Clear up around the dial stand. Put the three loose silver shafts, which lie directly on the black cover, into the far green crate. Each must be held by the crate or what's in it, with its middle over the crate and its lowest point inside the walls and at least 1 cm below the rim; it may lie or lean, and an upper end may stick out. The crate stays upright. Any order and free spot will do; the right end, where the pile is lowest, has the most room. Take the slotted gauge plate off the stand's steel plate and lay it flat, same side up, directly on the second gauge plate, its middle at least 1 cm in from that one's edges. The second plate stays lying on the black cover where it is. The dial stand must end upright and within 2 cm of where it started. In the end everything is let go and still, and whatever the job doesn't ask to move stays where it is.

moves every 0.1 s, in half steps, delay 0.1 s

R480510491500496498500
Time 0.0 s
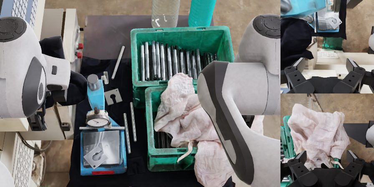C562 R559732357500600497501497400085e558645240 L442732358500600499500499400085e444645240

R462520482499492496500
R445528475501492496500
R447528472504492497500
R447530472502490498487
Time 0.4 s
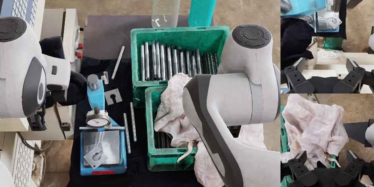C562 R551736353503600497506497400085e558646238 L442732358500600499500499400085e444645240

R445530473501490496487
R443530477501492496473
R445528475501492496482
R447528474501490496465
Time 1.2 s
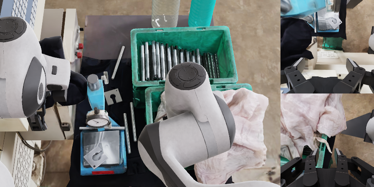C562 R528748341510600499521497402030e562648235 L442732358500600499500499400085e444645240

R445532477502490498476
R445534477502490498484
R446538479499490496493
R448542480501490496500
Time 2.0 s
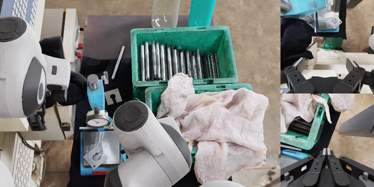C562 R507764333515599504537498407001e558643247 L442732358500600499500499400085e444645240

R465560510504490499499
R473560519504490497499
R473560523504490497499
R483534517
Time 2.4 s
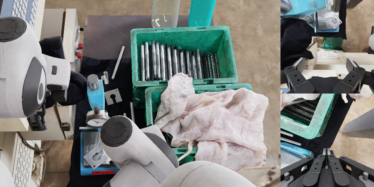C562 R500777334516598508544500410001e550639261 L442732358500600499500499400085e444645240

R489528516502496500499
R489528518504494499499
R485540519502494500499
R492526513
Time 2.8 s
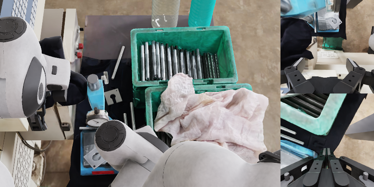C562 R498784338516598510548501412001e545639273 L442732358500600499500499400085e444645240

R494514513500498500499
R491512510502496500499
R493520509
R494518511500498500499
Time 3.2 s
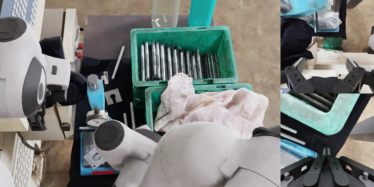C562 R497788340516598511550501413001e544639282 L442732358500600499500499400085e444645240

R496512511
R493510507
R495514507500498500499
R495514509
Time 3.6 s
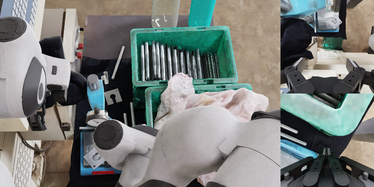C562 R496790342516598511551502414001e544640289 L442732358500600499500499400085e444645240

R497508507
R497502505
hold
hold
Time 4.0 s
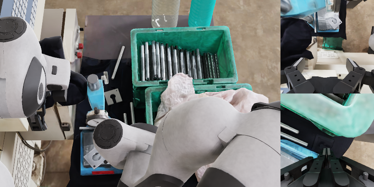C562 R496792343516598511551502414001e544641293 L442732358500600499500499400085e444645240

hold
R499506508499498504499
R499510516497496507499
R500518526495496509499
R499520531496494511499
R497520529498494511499
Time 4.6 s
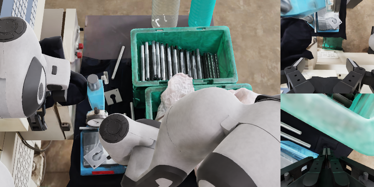C562 R496794346511599510553503415001e545642298 L442732358500600499500499400085e444645240

R500518524498494511499
R498516523497496509499
R497514521497496509499
R497512521491506506499
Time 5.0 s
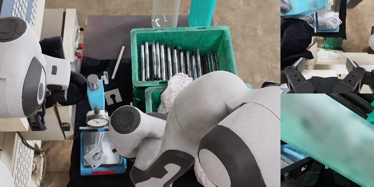C562 R495797351503600508556505417001e547645306 L442732358500600499500499400085e444645240

R497512519485516505499
R497508519488512502499
R494504515
R498500512
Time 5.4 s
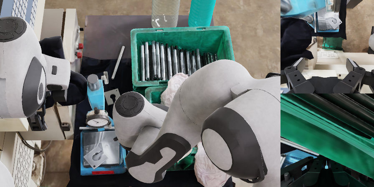C562 R495799355501600501549500413001e550647313 L442732358500600499500499400085e444645240

R497500519500498500499
R498502514
R500504510
R500502510498498500499
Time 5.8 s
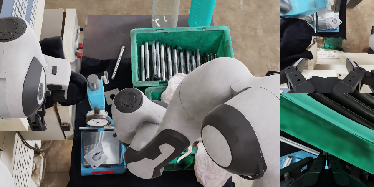C562 R494799358501600501550500413001e550648314 L442732358500600499500499400085e444645240

R498500514
R498500514498496500499
R498500512
R498500512
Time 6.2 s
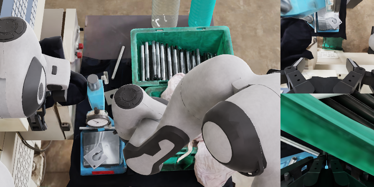C562 R494799360501600501552500414001e550648315 L442732358500600499500499400085e444645240

R499502508
hold
hold
hold
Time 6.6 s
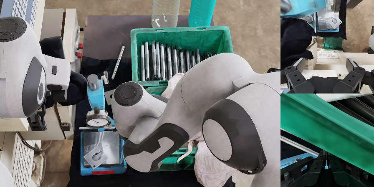C562 R494799361501600500552500414001e550649316 L442732358500600499500499400085e444645240

hold
R499498496500504500499
R501496492500510502499
R501486482502512502499
R504478475504510501499
R504468463509508503499
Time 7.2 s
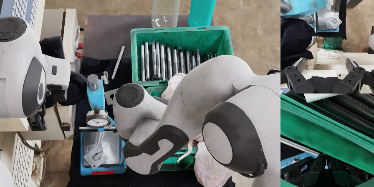C562 R494798359500600501546501411001e550647313 L442732358500600499500499400085e444645240

R503466457509506507499
R505468442513506506514
R504468439514508502500
R501480457510506498500
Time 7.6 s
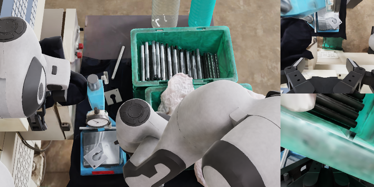C562 R494792350497600508541509409008e547642297 L442732358500600499500499400085e444645240

R504478465508508487517
R510474464507514479514
R506472463505516469539
R497476470502516465530
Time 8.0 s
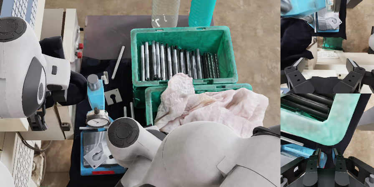C562 R496787341509599514536510407028e543639282 L442732358500600499500499400085e444645240

R473486486495514470538
R452488492494510477532
R438488484497502482523
R438484484500496486514
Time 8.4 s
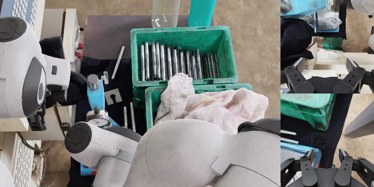C562 R489783337529595510530501404058e541640285 L442732358500600499500499400085e444645240

R440482492503490491505
R445484499503488495500
R462488502504492497500
R473496509504488497500
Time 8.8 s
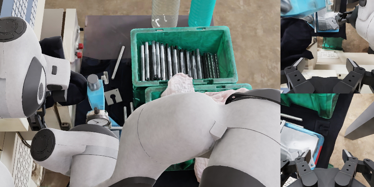C562 R477780335533593513536500407068e541643298 L442732358500600499500499400085e444645240

R473500511506484499500
R473502511506486501500
R481502509504490499500
R489500506504494499500
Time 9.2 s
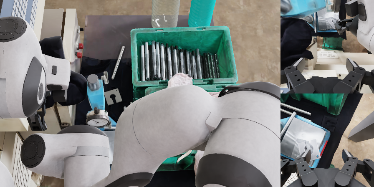C562 R471780337532593519546503411068e540644302 L442732358500600499500499400085e444645240

R491504506504494499500
R493506509506492499500
R491508510504490499500
R490508512504490499500
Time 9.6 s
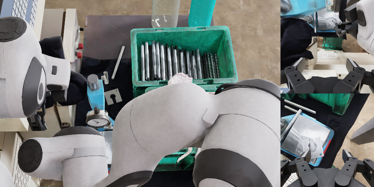C562 R470781338531592523551504414068e539645304 L442732358500600499500499400085e444645240

R490506512504490499500
R495506505504494499500
R498502502
hold
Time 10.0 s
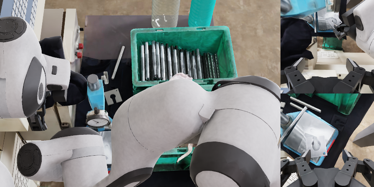C562 R468782339530592526555506417068e538646306 L442732358500600499500499400085e444645240

hold
hold
R481508507501494504500
R462518515502488510500
R444508519502478514500
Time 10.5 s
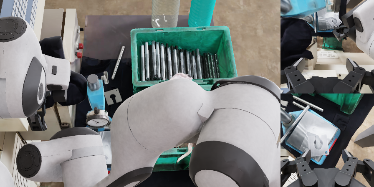C562 R466782340527592528558507419068e538647307 L442732358500600499500499400085e444645240

R442492526506472513500
R465474534514472502500
R494474539520476488500
R524494524513490484500
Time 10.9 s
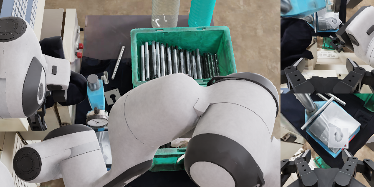C562 R457780346518591539572515432068e537648310 L442732358500600499500499400085e444645240

R531508505504502485500
R534514498498506486500
R520508499498504490500
R514508498499502494500
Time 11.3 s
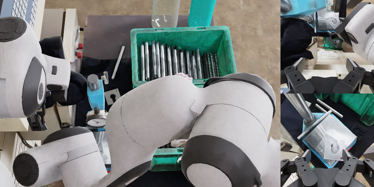C562 R463781348527587542574509433068e535649309 L442732358500600499500499400085e444645240

R511510494499502496500
R511512494497504496500
R510510496
R510510496498504498500
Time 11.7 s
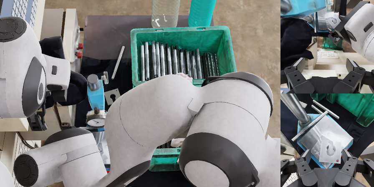C562 R466783348530586541573507432068e535649311 L442732358500600499500499400085e444645240

R511510494499504496500
R507508495
R501504496500500500460
R498500500500500500460
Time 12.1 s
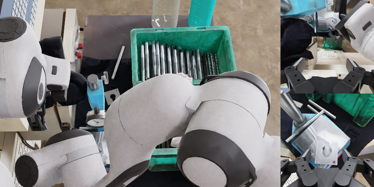C562 R467785347533586539572505430066e534650312 L442732358500600499500499400085e444645240

R502500502500500500460
R502500500500500500460
R500500500498500500460
R500500500498500500460
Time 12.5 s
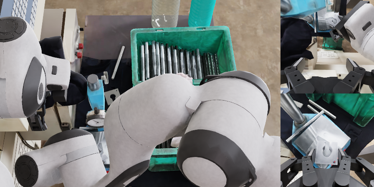C562 R467785347533586539572505430048e534650312 L442732358500600499500499400085e444645240

R500500500500500500460
hold
hold
R497492492499506506490
R494484487498514511490
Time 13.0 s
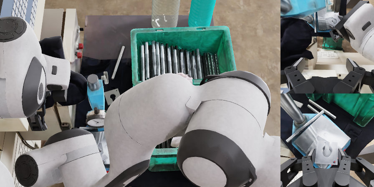C562 R467785347532586539571505430048e535650311 L442732358500600499500499400085e444645240

R496478478494518513490
R500476474494522513490
R501482471494522511490
R506486475493520509490
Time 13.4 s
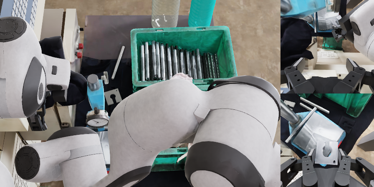C562 R466781342529591531559509420048e537647306 L442732358500600499500499400085e444645240

R510490478493522507490
R517492483493524505490
R526496484491526506490
R532500483491526508490
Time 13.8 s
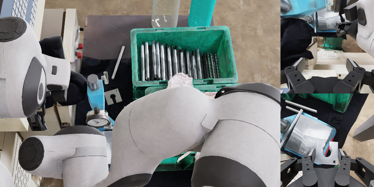C562 R469780338528593521544507410048e539644300 L442732358500600499500499400085e444645240

R553506487491528510490
R562510485489530510490
R568502495492530513490
R567494501495528517490
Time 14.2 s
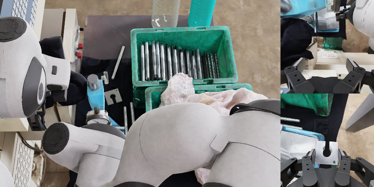C562 R480781336525596509522503402048e541641289 L442732358500600499500499400085e444645240

R542492499498516512490
R535478500498516514490
R532460509497526519490
R539426536501528520490
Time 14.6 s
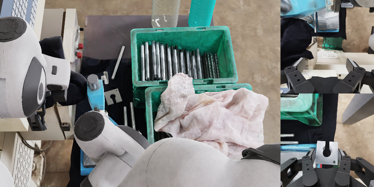C562 R489778337515599504504503400048e542639271 L442732358500600499500499400085e444645240

R524416536501528518490
R507416554498526512490
R508422570497524507490
R508444570496520503490
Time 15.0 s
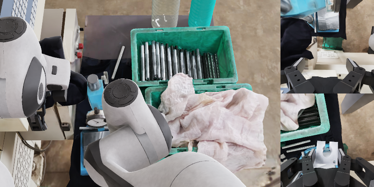C562 R495761348504600504482504402048e545641257 L442732358500600499500499400085e444645240

R508462561496518499490
R511474555495516497490
R504480536496508499490
R503482540496510499490
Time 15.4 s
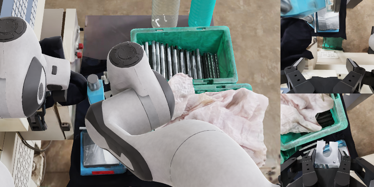C562 R497753361504600501469502405048e544639265 L442732358500600499500499400085e444645240

R506486550495516497490
R510482569493516495490
R506486570491516495490
R501488567491518495490
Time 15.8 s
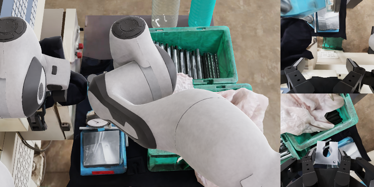C562 R499750373506600497459500409048e545639276 L442732358500600499500499400085e444645240

R498490561491516495490
R497494565491516495490
R491496566489518496490
R488498563489518496490
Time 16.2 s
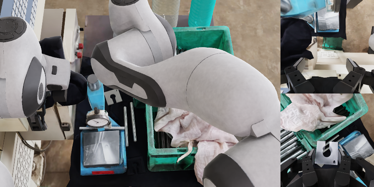C562 R499749386507599490447496415048e549641295 L442732358500600499500499400085e444645240

R482502562489518496490
R471506560489520494490
R465510555487518494490
R459516547487518494490
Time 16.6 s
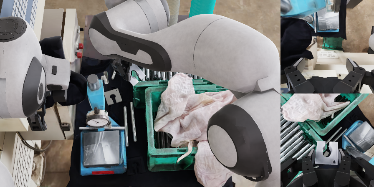C562 R495750399508598481435491425048e552648315 L442732358500600499500499400085e444645240

R454522538487518494490
R448526531487516494490
R454534526488516492490
R461542521488516492490
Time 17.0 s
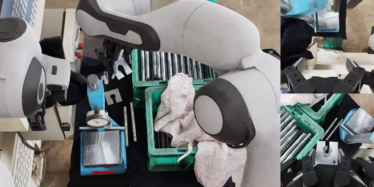C562 R485756406509595471425487435048e548661331 L442732358500600499500499400085e444645240

R460544513488514492490
R467552510488514492490
R477556510488514492490
R481558507489514494490
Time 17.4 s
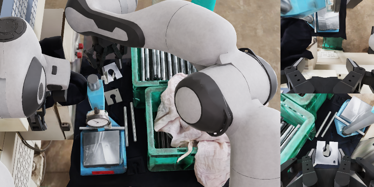C562 R478767408511592463417487445048e541674340 L442732358500600499500499400085e444645240

R484560503491514493490
R489558498490512491490
R493558497492510491490
R495558497492510491490
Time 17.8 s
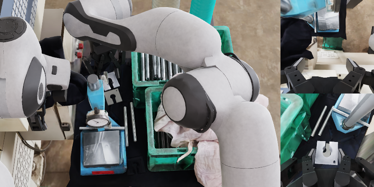C562 R476781409512589456412489455048e536685346 L442732358500600499500499400085e444645240

R501548494495510493490
R503538493497508492490
R501530496497506494490
R497518496
